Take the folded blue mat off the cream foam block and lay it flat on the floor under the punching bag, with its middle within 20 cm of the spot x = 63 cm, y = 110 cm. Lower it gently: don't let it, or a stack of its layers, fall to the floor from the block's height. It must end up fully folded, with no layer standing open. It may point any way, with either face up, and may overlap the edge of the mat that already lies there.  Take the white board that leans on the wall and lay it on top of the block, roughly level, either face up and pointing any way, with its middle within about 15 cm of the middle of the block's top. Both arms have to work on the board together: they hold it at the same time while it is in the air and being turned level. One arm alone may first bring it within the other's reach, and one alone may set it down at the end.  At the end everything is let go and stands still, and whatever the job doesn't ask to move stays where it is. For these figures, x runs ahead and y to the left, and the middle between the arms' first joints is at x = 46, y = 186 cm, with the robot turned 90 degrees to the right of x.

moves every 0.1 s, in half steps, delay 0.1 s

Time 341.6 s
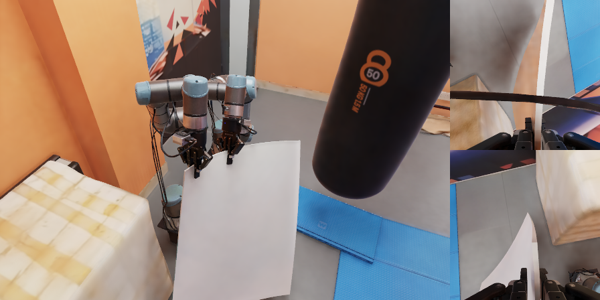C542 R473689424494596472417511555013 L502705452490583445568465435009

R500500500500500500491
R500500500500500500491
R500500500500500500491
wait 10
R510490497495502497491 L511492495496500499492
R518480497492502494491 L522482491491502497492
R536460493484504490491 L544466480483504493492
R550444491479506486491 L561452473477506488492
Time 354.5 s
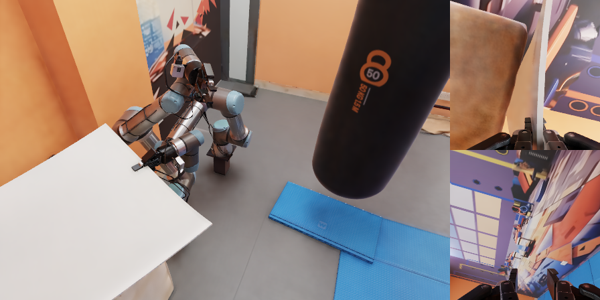C542 R489628452538504407473596493040 L413703442430491429524404489010

L499506504503500497491
L499506504503500497491
L499506504505502496491
L499508503505502494491
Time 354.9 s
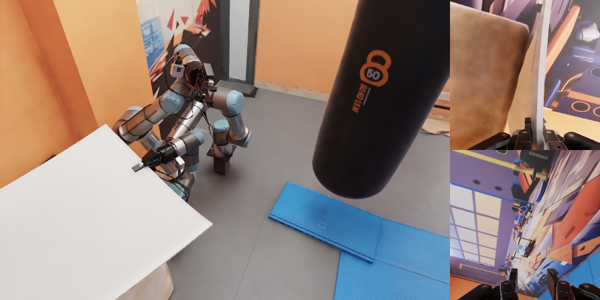C542 R489628452538504407473596493040 L413703442430493429523404487009

L499508503505502494491
L499508503505502496491
L501506502
L501504502
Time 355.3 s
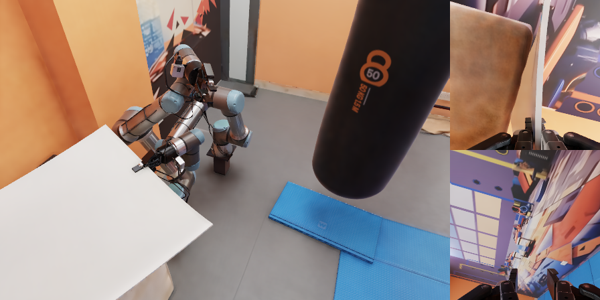C542 R489628452538504407473596493040 L413704442430495429521403485009

hold
hold
hold
L499500503500500500532
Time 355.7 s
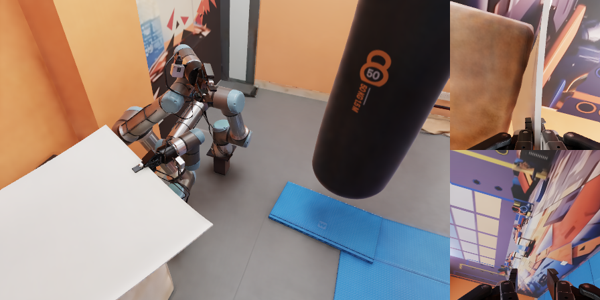C542 R489628452538504407473596493040 L413704442429496429521403485009

L499500503500500500532
L498500501500500500532
L498500501500500500532
L498500501500500500523
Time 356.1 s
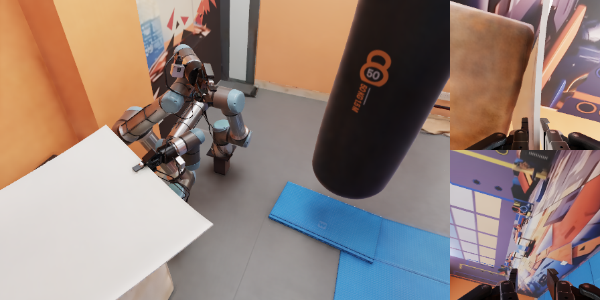C542 R489628452538504407473596493040 L413704442429496429521403484024

L498500501500500500509
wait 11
L523500520
L571500568
L618506616
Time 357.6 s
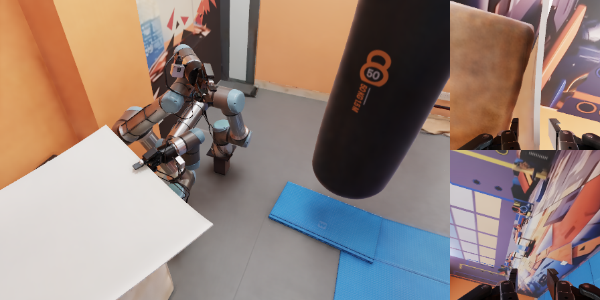C542 R489628452538504407473596493040 L414704443429496429521403484040

L629508632498498501500
L605508608
L569508573
L538506541
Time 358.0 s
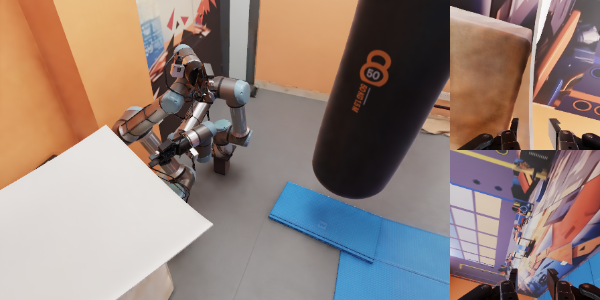C542 R489628452538504407473596493040 L427705456430496429521403485040

L519504519
L509502510
L506500505
hold
